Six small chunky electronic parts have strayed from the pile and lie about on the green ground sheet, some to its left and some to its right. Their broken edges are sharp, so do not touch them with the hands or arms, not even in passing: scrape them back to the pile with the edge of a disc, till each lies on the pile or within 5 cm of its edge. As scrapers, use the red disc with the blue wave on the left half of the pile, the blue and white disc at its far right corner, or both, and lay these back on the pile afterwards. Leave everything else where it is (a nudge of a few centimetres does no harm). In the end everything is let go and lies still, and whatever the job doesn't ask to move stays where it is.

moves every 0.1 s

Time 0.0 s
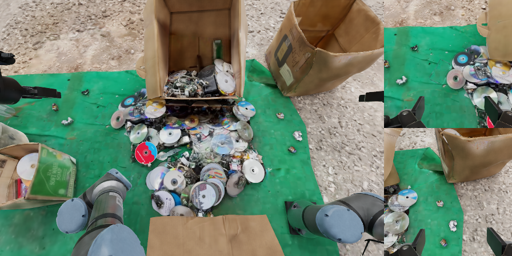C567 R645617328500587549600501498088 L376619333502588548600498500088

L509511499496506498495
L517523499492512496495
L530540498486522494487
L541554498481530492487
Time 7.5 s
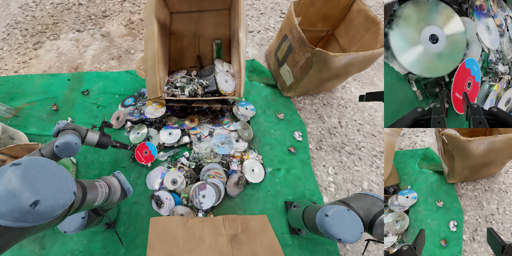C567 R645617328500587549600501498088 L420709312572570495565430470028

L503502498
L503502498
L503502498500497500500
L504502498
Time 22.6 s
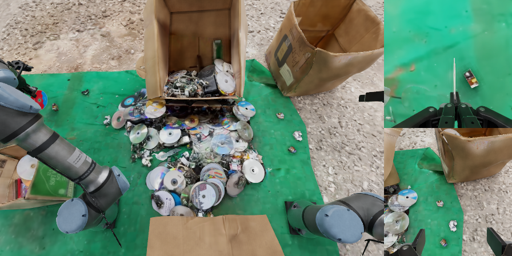C567 R645617328500587549600501498088 L273696385483598502598517490003

L508520495
L508522494
L510517495
L512512496
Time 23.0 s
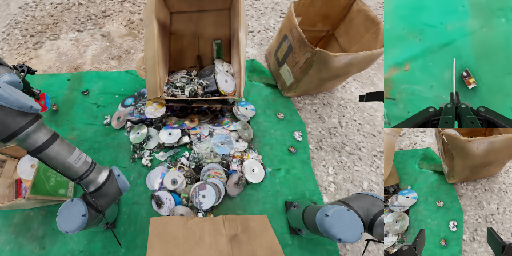C567 R645617328500587549600501498088 L274700384483599501598517489003

L520507496
L528503496
L543499495
L556498494
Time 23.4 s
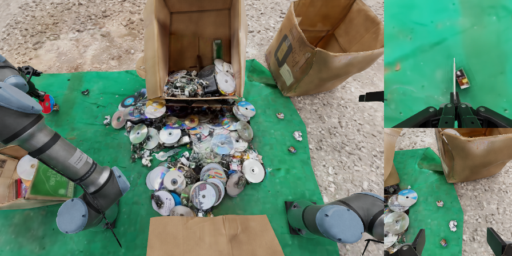C567 R645617328500587549600501498088 L281703383483599501598517489003

L567498493
L574498492
L577498492
L579498491
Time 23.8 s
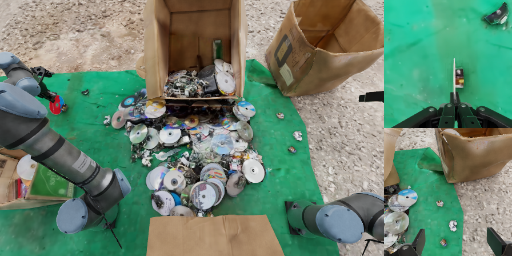C567 R645617328500587549600501498088 L298703381483599501598517489003

L580498491
L580498491
L580498491
L580498491
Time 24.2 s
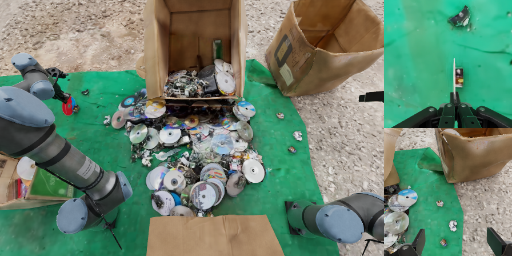C567 R645617328500587549600501498088 L317703379483599501598517489003

L580498491
L580498491
L580498491
L580498490
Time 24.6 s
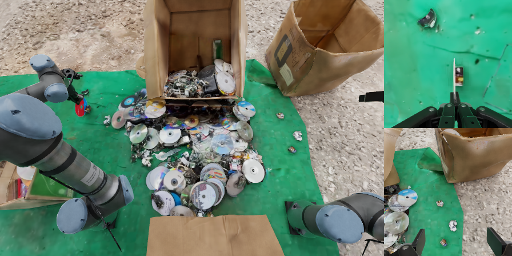C567 R645617328500587549600501498088 L336702377483599501598517489003

L580498490
L580498490
L580498490
L580498491
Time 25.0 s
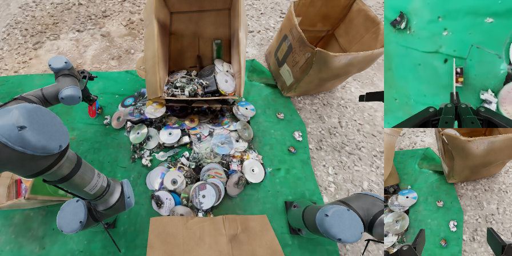C567 R645617328500587549600501498088 L355702375483599501598517489003

L573499491
L566499492
L543482494
L521466497
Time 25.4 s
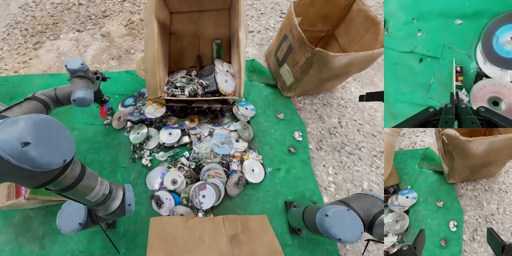C567 R645617328500587549600501498088 L370702374483599501598517489003

L489462512501503500497
L462462529502506500497
L439473545502509500497
L424484556503511500497
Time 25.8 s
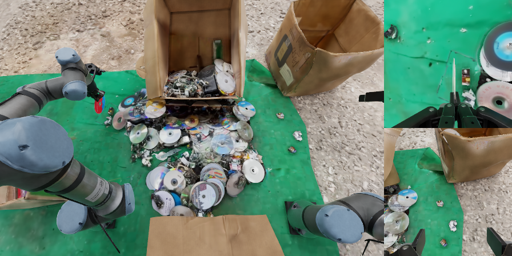C567 R645617328500587549600501498088 L364693379483599503597517485003

L415493563502512500497
L411499567502513500497
L409501569502513500497
L408503570503513499497
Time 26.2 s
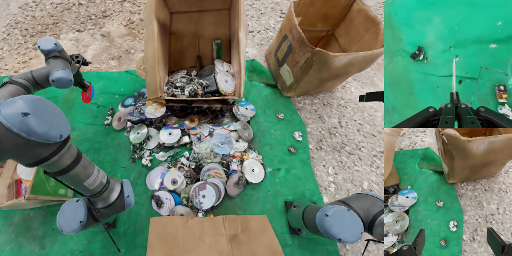C567 R645617328500587549600501498088 L344692394484598506595517475003

L408505569503513499497
L408507569503513499497
L420512559502510500497
L432516550501507500497
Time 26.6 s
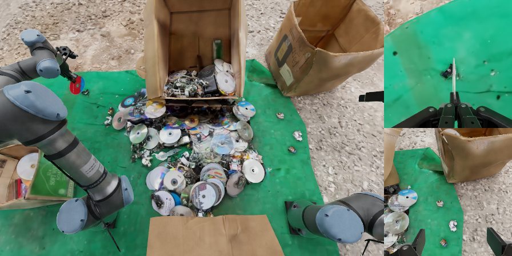C567 R645617328500587549600501498088 L322694410485598510592517466003

L453514534501504500497
L471510521
L484506511
L492503505
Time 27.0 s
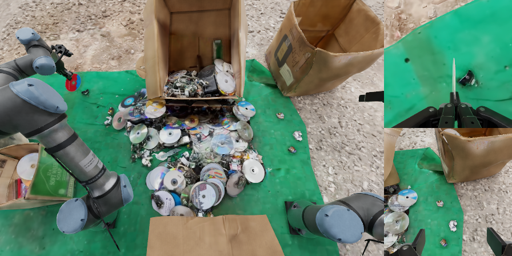C567 R645617328500587549600501498088 L314697417486598511592517464003

L496501503
L498500501
hold
hold
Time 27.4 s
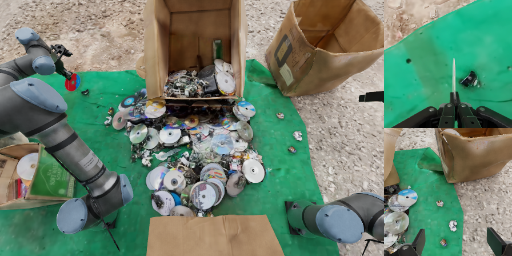C567 R645617328500587549600501498088 L312697417486598511592517464003

hold
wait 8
L501512498499499500497
L501525495
L504524494
